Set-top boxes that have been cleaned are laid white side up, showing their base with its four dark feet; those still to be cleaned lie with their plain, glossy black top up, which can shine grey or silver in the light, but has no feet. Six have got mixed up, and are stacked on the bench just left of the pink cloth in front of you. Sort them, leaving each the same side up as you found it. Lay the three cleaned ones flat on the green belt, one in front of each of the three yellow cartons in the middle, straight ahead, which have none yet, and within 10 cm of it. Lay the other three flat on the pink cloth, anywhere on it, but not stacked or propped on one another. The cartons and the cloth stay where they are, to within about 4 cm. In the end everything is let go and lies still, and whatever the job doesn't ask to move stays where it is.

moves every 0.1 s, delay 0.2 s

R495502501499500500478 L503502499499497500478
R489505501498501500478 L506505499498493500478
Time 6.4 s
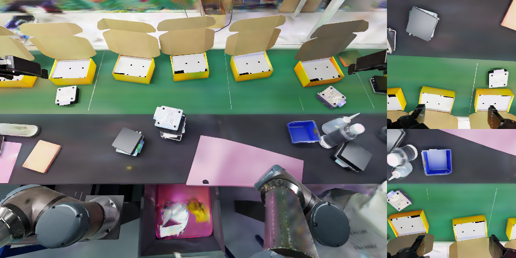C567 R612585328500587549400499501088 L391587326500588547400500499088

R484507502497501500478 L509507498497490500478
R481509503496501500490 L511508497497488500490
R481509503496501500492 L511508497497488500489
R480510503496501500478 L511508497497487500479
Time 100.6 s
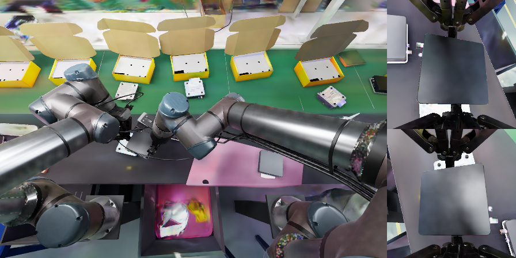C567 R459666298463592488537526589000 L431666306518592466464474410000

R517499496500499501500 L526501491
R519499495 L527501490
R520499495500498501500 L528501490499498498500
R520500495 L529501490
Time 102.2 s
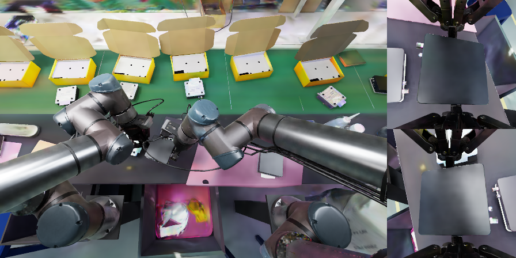C567 R480668292464592486533526591000 L452668299520592467468475409000

R516500496 L525502491
R516500495 L525502491
R517500495 L527503491
R519500495501499501500 L528503491499499499500
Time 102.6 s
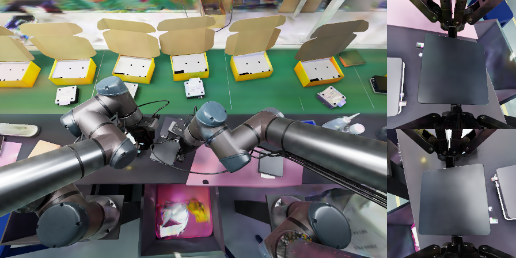C567 R485669291464592486532526591000 L457669297520592467469474408000

R520500495 L529503490
R520500495501498501500 L529503490499498499500
R521500495 L530503490
R521501494 L530503490
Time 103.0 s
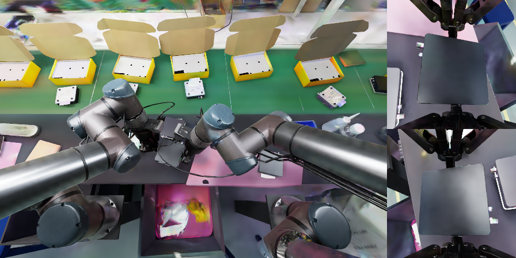C567 R490670289464592486531526591000 L462669295520592467470474408000

R516500495 L525502491
R516500495500498501500 L525502491
R516500495 L525502491500499499500
R518501495 L527503491
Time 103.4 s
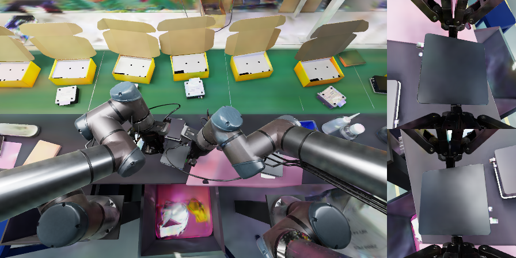C567 R496670288464592486530526592000 L467670293521592467471474408000

R519501495 L528503491500498499500
R520501495 L529503490
R520501495500498501500 L529503491
R520501494 L529503490
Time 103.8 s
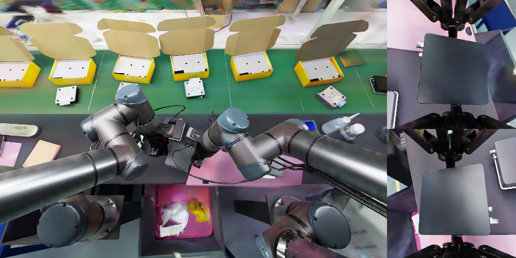C567 R501671286464592485529526592000 L472671292521592468472474408000

R520502494 L529504490499499499500
R516501495 L525503492
R516501495 L525502492
R516502495500499502500 L525503493500499499500
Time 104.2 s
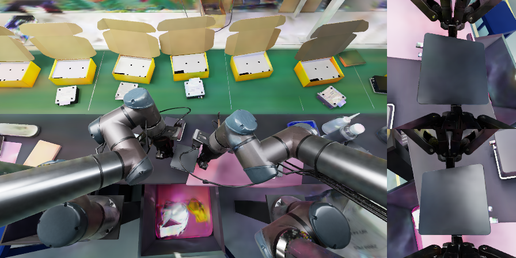C567 R506672285465592485528526592000 L477672290521592468473474407000

R517502495 L527503492
R519503495500498501500 L528504492500498499500
R519503495 L529504492
R520503495 L529504492
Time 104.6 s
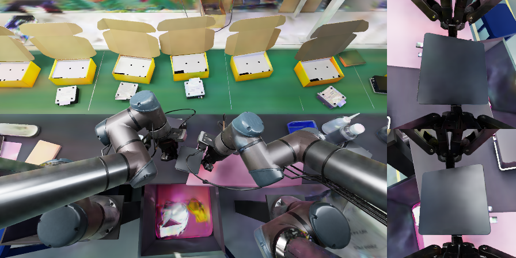C567 R511673283464592484527526593000 L482673288522592468474474407000

R520503494 L529504492
R521504494500498501500 L530504491500499499500
R516503495 L526503493
R513503496 L523503494
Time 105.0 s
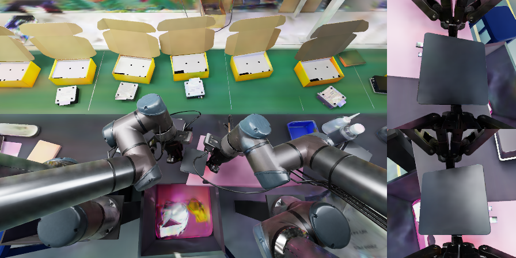C567 R516674282465592484526526593000 L487674286522592468475474407000

R511502497 L520502495
R510504497 L519504496
R510506497 L518506496
R509508497 L518508496
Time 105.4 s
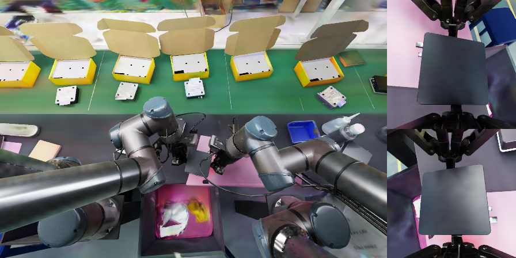C567 R520675281465592483525526593000 L492675285522592468476474407000

R509509498 L516509496
R508509498 L515509497
R507509499 L514509498
R506508499 L513508498
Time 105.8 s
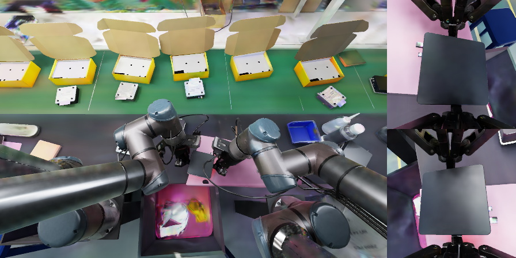C567 R523677280465592483524527593000 L494677284522592468476474407000

R505507499 L512507498
R504506499 L511506498
R504506499 L510506498
R503505499 L509505499
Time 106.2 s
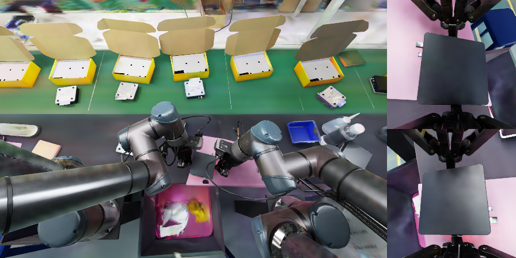C567 R525679279465592483524526593000 L496680283522592468476474407000

R503504500 L509505499
R503504500 L508504499
R502504500 L508504499
R502503500 L507503499
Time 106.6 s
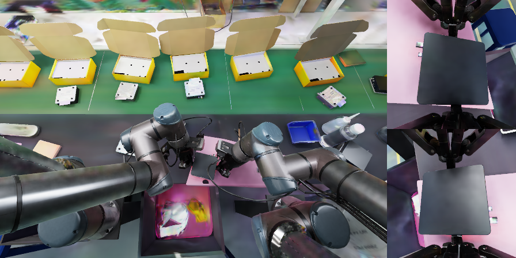C567 R526681279465592483524526593000 L498681283522592468476474407000

R501503500 L507503499
R501503500 L507502499
R501502500 L507502499
R501502500 L507502499
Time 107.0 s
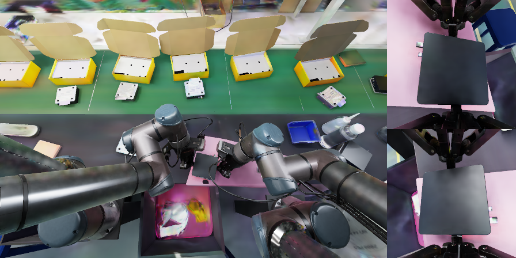C567 R527682278465592483524526593000 L499682283522592468476474407000

R501502500 L507502499
R501502500 L506502500
R501502500 L506502500
R501502500 L506503500
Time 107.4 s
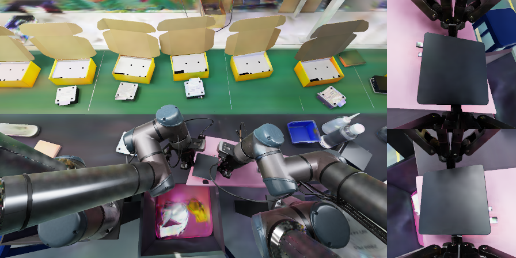C567 R528682278465592483524526593000 L499683282522592468476474407000

R501503500 L506503500
R501502500 L506503499
L505502499
L505501500
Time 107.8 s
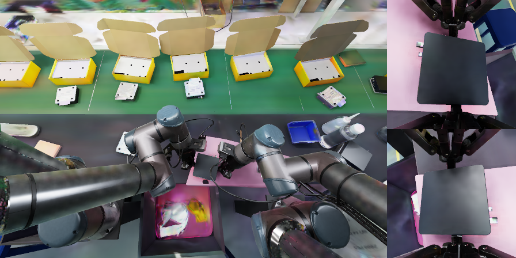C567 R528683278465592483524526593000 L500683282523592468476474407000

L504500500
L504500500
L504500500
L504500500
L504500500
L503500500
L503499500
L503499500
L503499500
L503499500
L503499500
R503500500 L500499501
R506500499 L496500502
R507494499 L495494502
R507488498 L494488502
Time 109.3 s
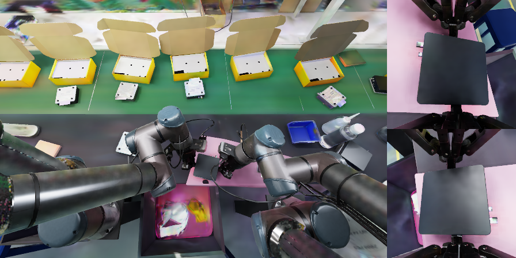C567 R529683278464592483524526593000 L500684282523592468476474407000

R506483498 L494482502
R504479499 L496479501
R503476500 L497476502
R503475500 L498475502
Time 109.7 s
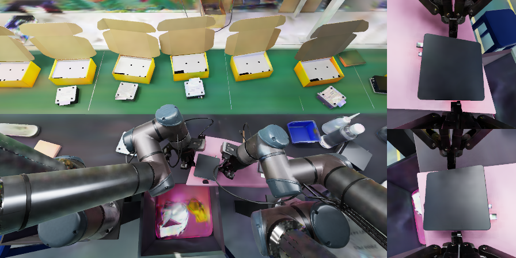C567 R531681277464592483524526593000 L499682282523592468475474407000

R503475500 L498475502
R503475500 L498475501
R502481500 L498480501
R498486505 L495485505
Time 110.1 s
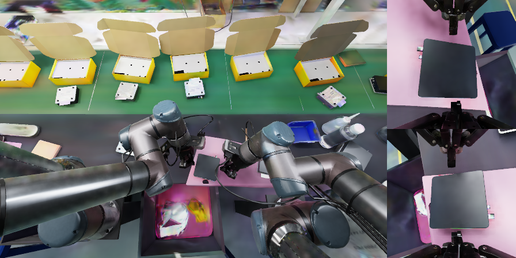C567 R531675277464592483524526593000 L498676283523592468475474407000

R493490510 L492490510
R489493514 L489493514
R486494516 L486494517
R485495518 L485495518
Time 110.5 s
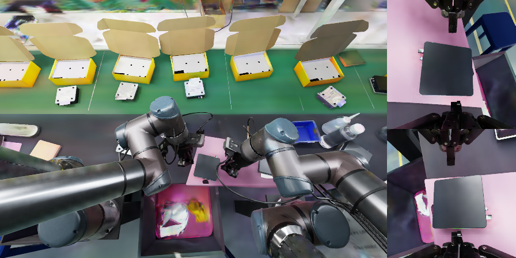C567 R531672278464592483524526593000 L497672284523592468475474407000

R484495518 L484495519
R484496519 L484495519500499500500
R484496519 L484495519
R487497516 L488496515
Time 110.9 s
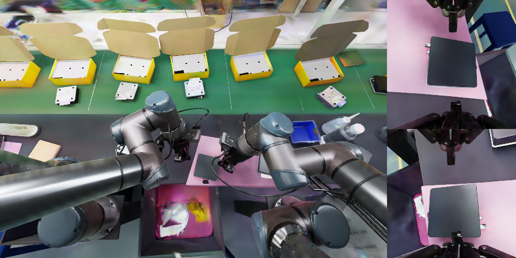C567 R528670282464592483524526593000 L494671288523592468475474407000

R487497516 L488497515
R486498516 L487497516
R485498517 L486498517
R484499518 L485498518
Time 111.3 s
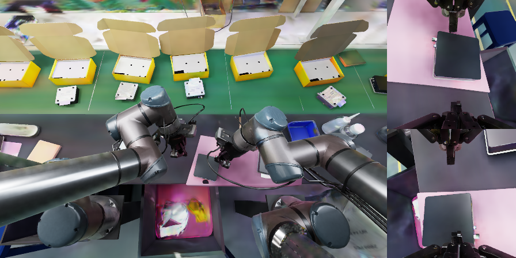C567 R524670286464592483524526593000 L490670291523592468476474406000

R484499519 L485498519
R484499519 L484498519
R484499519 L484499520
R484499519 L484499520
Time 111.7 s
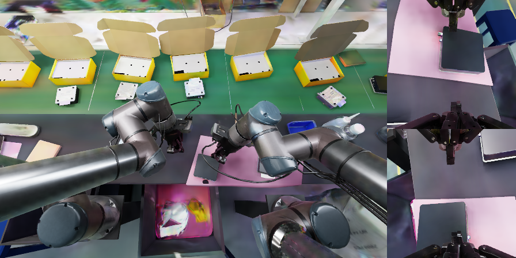C567 R521669290464592483524526593000 L487670296523592468476474406000

R487499515 L487500516
R486499516 L487501516
R486499516 L486501516
R485499517 L485501517
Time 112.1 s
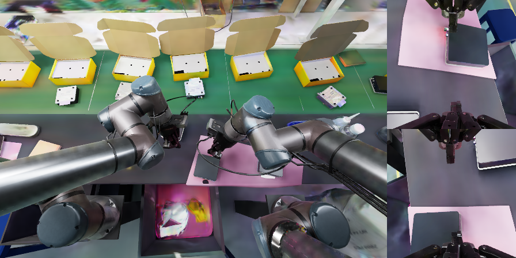C567 R517669294464592483524526593000 L483669300524592469476474406000

R484500518 L484501518
R484500519 L484501518
R484500519 L484501519
R484500519 L483501519
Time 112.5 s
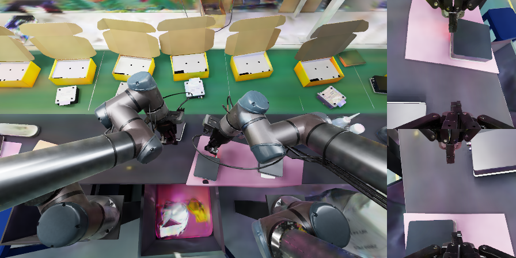C567 R514669298464592483524526593000 L480669304524592469476474406000

R483500519 L483501519
R486500515 L486502516
R486500516500499500500 L486502516
R486500516 L486502516
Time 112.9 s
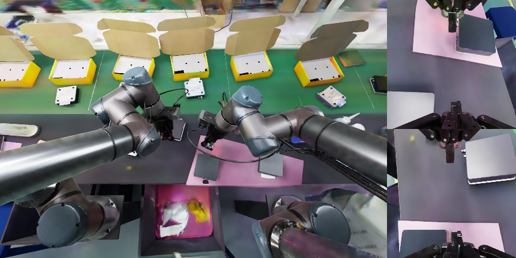C567 R510669303464592483524526593000 L476668308524592469476474406000

R485500517 L485502517
R485500518 L484502518
R484500519 L484502519
R484500519 L484502519
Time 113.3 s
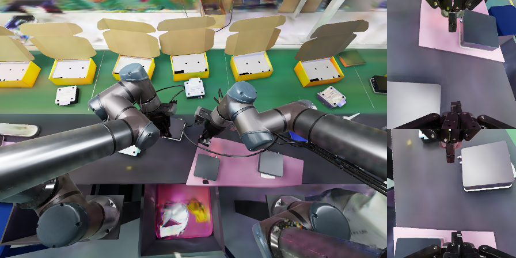C567 R507669306464592483524526594000 L472668312524592469476474406000

R484500519 L483502519
R484500519 L483502519500499500500
R486500516 L486502515
R487501515 L487502515
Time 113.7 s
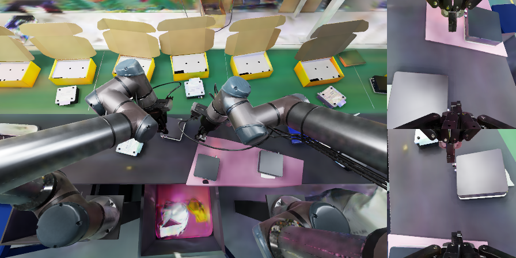C567 R503669311464592483524526594000 L469669316524592469476474406000

R487502515 L487503514
R487502514 L487503515
R488502514 L488503514
R488502513 L488503514
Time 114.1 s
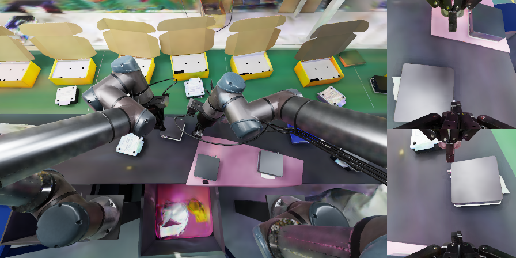C567 R500669314464592483524526594000 L465669320524592469477475406000

R489502512 L489504512
R490502511 L490504511
R491502510 L491504510
R492502509 L492503509
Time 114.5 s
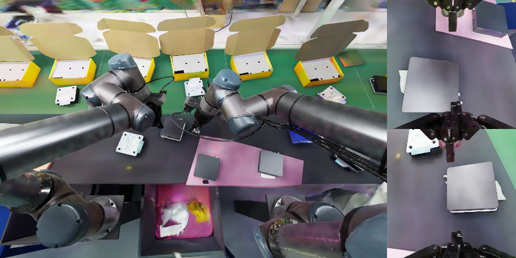C567 R497669317464592483524526594000 L462669323524592469477475406000

R493502509 L493503509
R493502508 L493503508
R494502507 L494503507
R494501506 L494503506
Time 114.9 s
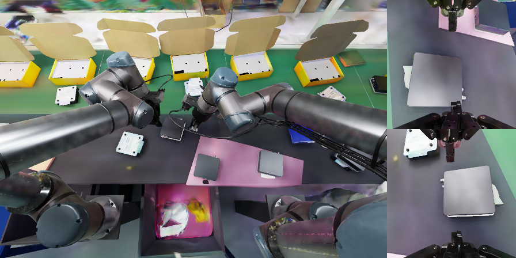C567 R496669320464592483524526594000 L461669325524592469477475406000

R495501505 L495503506
R495501505 L495503505
R496501505 L496502505
R496501504 L496502505
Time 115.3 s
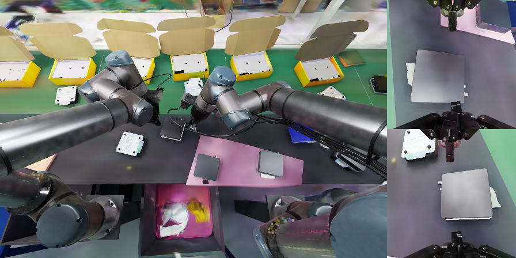C567 R494670321464592483524526594000 L459669327524592469477475406000

R496501504 L496502504
R496501503 L496503504
R496501503 L497503504
R497501503 L497503504
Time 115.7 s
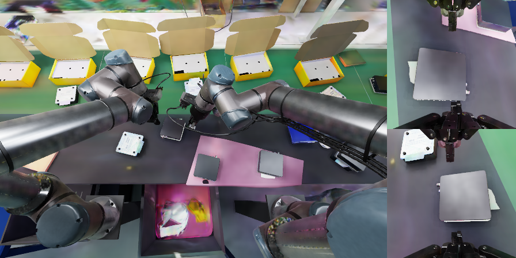C567 R494670322464592483524526594000 L458670328524592469477475406000

R497501503 L497502503
R497502503 L497502503
R497502503 L497503503
R497502503 L497503503
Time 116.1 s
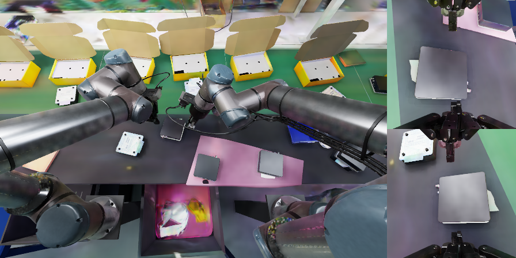C567 R493670323464592483524526594000 L458670328524592469477475406000

R497502503 L497503504
R497501503 L497503503
R497501502 L498503503
R498501502 L498502502
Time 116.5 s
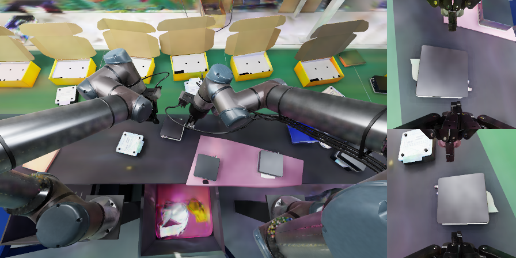C567 R492670323464592483524526594000 L457670329524592469477475406000

R498501501 L499502501
L499502501
L499502501
L499502500
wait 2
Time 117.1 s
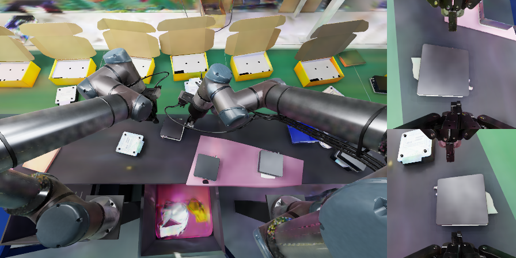C567 R492670324464592483524526594000 L457670329524592469477475406000

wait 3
R500506500 L501506500
R500512501 L501512501
R500517501 L502518501
R500522500 L502521501
R500524500 L502523501
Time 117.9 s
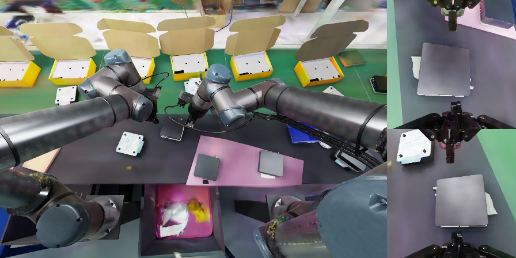C567 R492671324464592483523526594000 L457672330524592469477474406000

R500525500 L502524500
R500525500 L502524500
R500525500 L503525500
R500520500 L502519500
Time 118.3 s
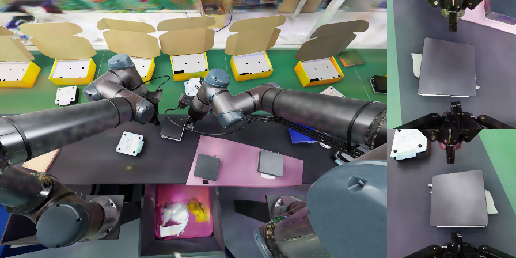C567 R491677325464592483523526594000 L457677330524592469477474406000

R500519500 L502518500
R500518500 L502518500
R498516500 L503515499
R497514500 L504513499
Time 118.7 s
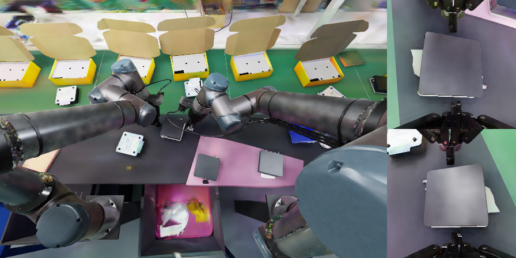C567 R491682325464592483523526594000 L457682330524592469477474406000

R496510500 L505509498
R495506500 L507505498
R494502501 L507502498
R494499501 L507499498
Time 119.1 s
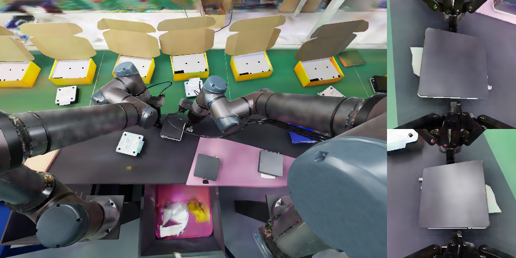C567 R491685325464592483523526594000 L458685330524592469477474406000

R494498501 L507498498
R494497501 L506497498
R495497501 L506496499
R495496501 L507495499
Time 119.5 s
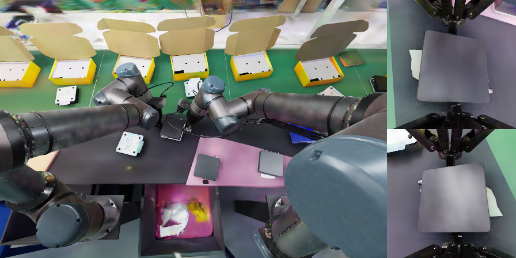C567 R489685325464592483523526594000 L460686329524592469477474406000

R496491501 L506489499
R496485501 L505483499
R496480501 L505477500
R497475501 L506473501
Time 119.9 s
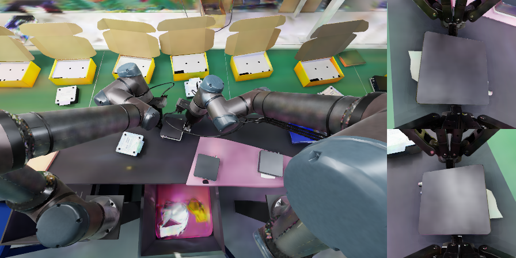C567 R489685325465592483524527593000 L460685329523592468477474406000

R497473501 L506471501
R497472501 L506470501
R497471501 L506470501
R497474501 L506473501
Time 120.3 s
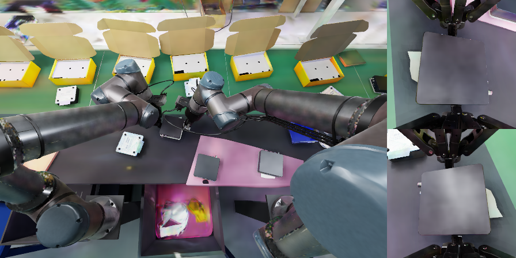C567 R488680325465592483524527593000 L460681329523592468478473406000

R497480501 L506479501
R497486501 L506484500
R497491501 L506489500
R497493501 L506492500
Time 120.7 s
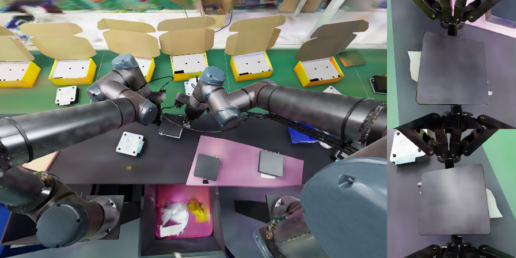C567 R489675325465592482524527593000 L460676329523592468478473406000

R497495501 L506493500
R497496501 L506494501
R497496501 L506494501
R497496501 L506494501
R497496501 L506495501
R497496501 L506495501
R497496501 L506495501
R497496501 L506495501
R497496501 L506495501
R497496501 L506495501
R502495498 L511494498
R507495496 L517493496
R513494493 L522492493
R517494491 L526492491
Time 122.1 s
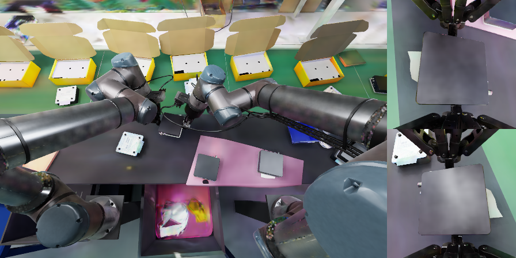C567 R489674325465592483524527593000 L460674329522592468478473406000

R519494490 L528492490
R519494490 L529492489
R520494490 L529492489
R520494490 L530492489
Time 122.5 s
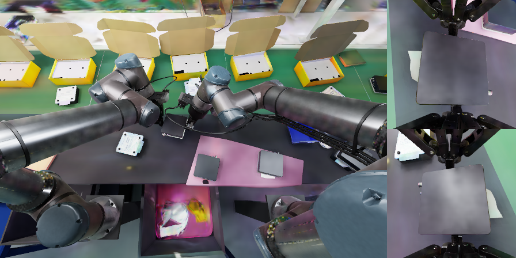C567 R493673323465592483524526593000 L464674327522592468478473406000

R516495491 L526492491
R516496491 L526493491
R516496491 L526493490
R518496491 L527493490
